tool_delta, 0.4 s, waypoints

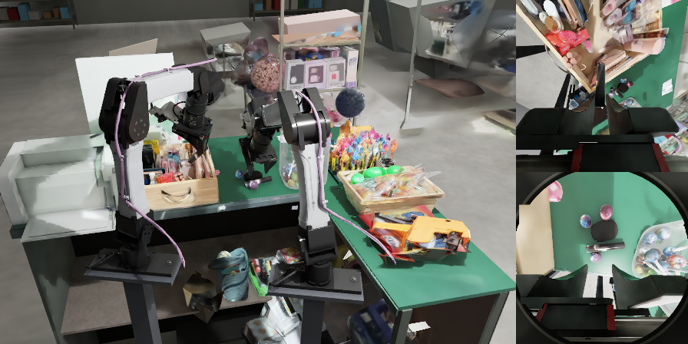R -3 697 1221, -18 84 51, 94 -1 34, 51. L -172 586 1164, -23 91 34, 27 -27 92, 21. Camera 771, 0 50 87, 100 0 0

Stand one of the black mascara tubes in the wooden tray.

R508492503503501496501 L508505504519476472479
